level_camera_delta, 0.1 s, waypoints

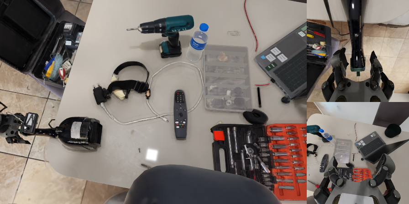R 471 578 297, -3 59 80, 100 -1 4, 121. L -470 958 182, 39 92 -4, -10 0 -100, 68. Camera 953, 0 95 30, 100 0 0

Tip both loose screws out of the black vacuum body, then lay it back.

L499500502500498501494
